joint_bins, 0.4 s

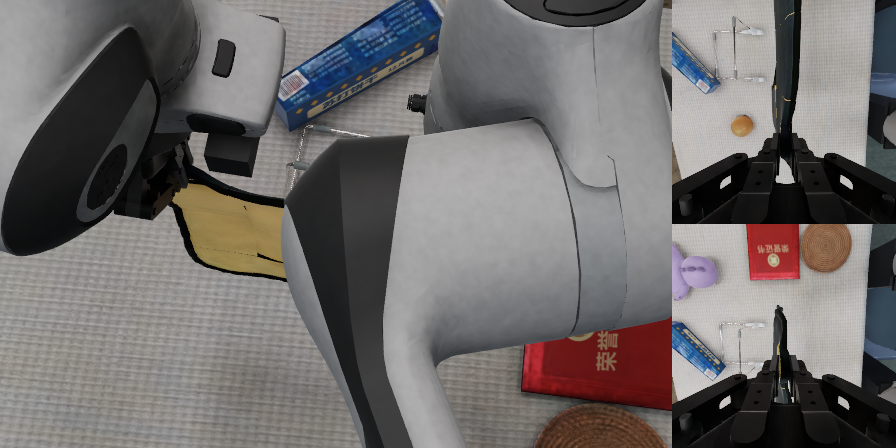R joints 7 -22 12 -120 4 99 64, 413 -87 429, 0 0 -100, -100 2 0, 9. L joints -5 -23 -9 -121 -4 99 33, 417 125 428, 0 0 -100, -100 2 0, 9. Camera 183 -29 1103, 29 4 -96, 15 -99 0

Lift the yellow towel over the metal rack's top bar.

126 148 126 167 123 109 127 1 131 149 128 167 131 109 128 1
